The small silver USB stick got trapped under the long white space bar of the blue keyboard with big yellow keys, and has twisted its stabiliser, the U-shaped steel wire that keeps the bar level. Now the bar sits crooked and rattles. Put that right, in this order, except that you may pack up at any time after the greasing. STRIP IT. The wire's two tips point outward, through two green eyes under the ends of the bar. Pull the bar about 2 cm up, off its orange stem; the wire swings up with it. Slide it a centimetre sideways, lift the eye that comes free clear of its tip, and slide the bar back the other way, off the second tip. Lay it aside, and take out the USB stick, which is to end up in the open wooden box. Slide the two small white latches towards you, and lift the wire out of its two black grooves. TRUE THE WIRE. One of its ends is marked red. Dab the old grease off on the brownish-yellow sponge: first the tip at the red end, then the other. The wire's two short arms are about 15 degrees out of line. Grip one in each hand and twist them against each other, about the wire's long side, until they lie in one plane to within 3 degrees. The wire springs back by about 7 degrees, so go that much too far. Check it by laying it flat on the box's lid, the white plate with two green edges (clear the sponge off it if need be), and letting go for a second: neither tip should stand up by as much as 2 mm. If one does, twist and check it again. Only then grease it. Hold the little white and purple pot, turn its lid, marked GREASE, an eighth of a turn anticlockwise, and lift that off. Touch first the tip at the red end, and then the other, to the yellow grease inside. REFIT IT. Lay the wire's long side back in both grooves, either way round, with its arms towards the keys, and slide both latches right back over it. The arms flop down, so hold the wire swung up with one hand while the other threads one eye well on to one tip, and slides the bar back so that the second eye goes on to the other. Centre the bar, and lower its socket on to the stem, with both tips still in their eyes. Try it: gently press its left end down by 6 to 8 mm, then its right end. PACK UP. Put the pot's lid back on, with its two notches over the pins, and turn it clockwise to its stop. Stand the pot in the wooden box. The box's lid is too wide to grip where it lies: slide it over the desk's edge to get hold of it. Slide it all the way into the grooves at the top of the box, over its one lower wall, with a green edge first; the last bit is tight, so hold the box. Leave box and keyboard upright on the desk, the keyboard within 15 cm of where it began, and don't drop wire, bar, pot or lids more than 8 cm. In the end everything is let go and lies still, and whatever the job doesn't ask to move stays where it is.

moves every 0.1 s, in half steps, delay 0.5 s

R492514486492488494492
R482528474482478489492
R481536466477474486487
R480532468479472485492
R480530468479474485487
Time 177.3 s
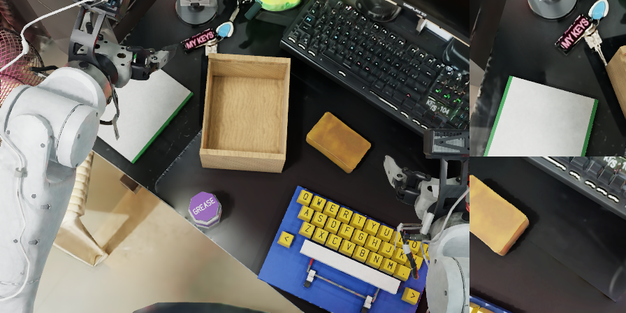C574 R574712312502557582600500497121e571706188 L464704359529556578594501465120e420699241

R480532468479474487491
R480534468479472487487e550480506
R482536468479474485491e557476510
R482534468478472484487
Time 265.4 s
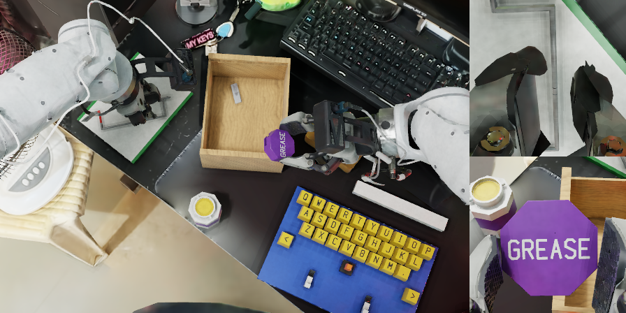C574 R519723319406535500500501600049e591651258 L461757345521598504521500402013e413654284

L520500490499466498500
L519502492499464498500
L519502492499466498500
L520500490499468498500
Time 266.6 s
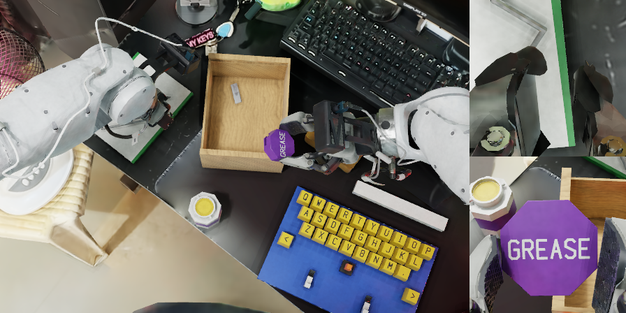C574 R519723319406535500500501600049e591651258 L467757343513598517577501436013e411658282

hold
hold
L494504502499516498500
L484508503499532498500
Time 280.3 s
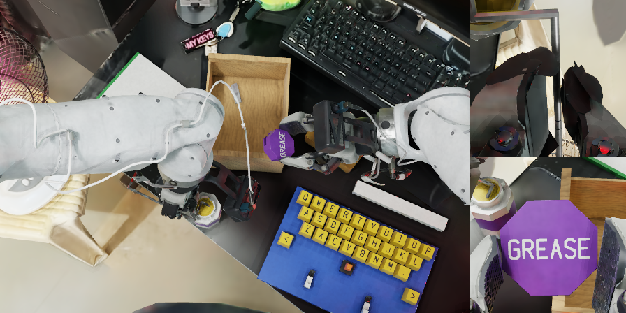C574 R519723319406535500500501600049e591651258 L476748296485595473469470410003e426640290

L500502500
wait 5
L502480499
L502460499
L529466491503500497500
L557486481506502492500
L549496477504502493500
L549502477502502493500
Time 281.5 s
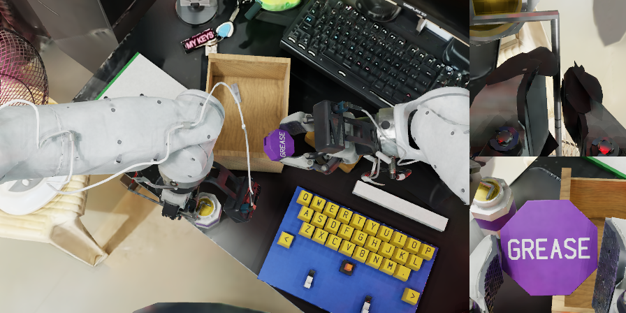C574 R519723319406535500500501600049e591651258 L476748296485595473469470410003e427641290

L559508474504502493500
L570510469503502491500
L568510469504502493500e530530497
L568512469504502493500e530534495
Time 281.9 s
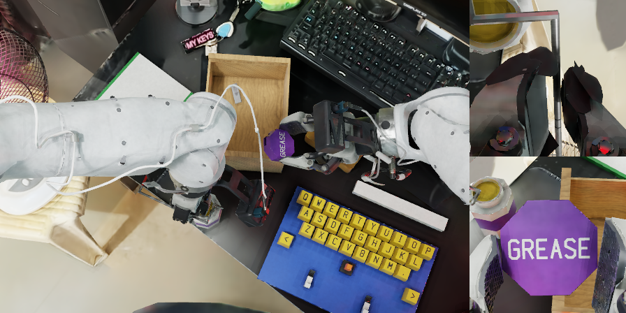C574 R519723319406535500500501600049e591651258 L483744293488596476467473409003e429639290

L569512467503500491500
L568510469503500491500
L569510471503502491500
L569510471503502491500
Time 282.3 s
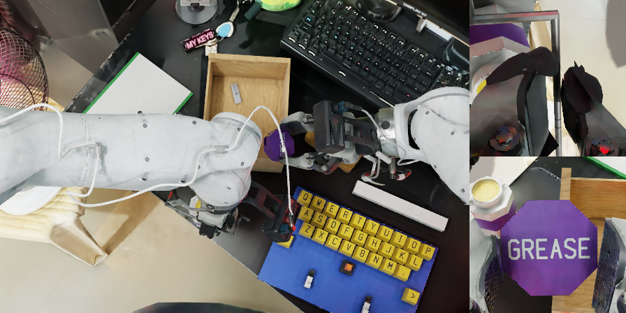C574 R519723319406535500500501600049e591651258 L495746288493598479465478409003e435641290

L568510469503502491500
L568510469503502491500
L568510469503500491500e537532485
L569510471503500491500e538534480
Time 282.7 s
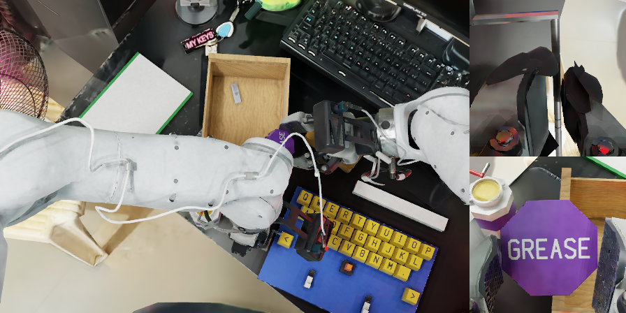C574 R519723319406535500500501600049e591651258 L508748282498598481464482409003e441646289

L567512467503500491500
L568512469504500493500
L568510469504502493500
L569510471503502491500
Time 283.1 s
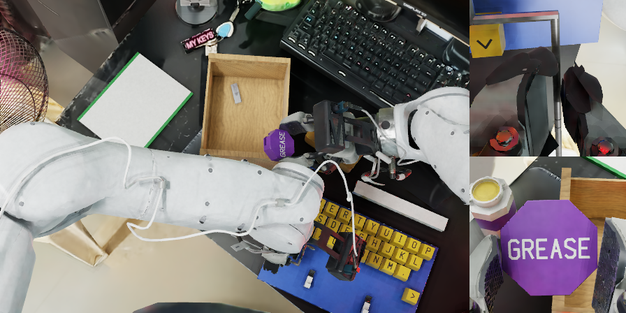C574 R519723319406535500500501600049e591651258 L523750276505599485461488409003e450651286

L567510472503500491500e539532469
L538506482e519526480
L534508479501500496500
L538512487503500495500
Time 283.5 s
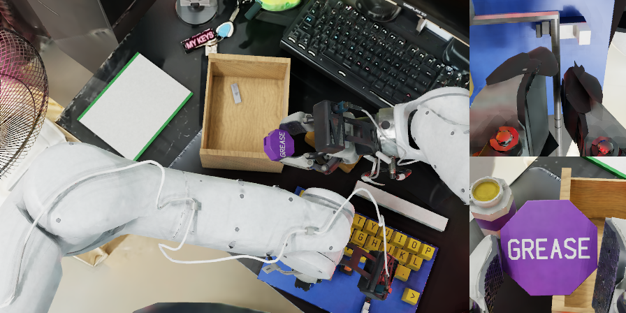C574 R519723319406535500500501600049e591651258 L537753270511599488460493409003e458656282

L538514482503500495500
L529512487
L518508490501500498500e507522483
L509512495e498526486
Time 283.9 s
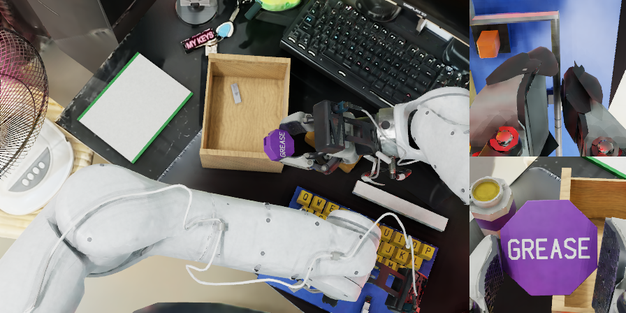C574 R519723319406535500500501600049e591651258 L546755266515598490459497409003e465660277

L503516497
L502516499
L502514499
L500516500
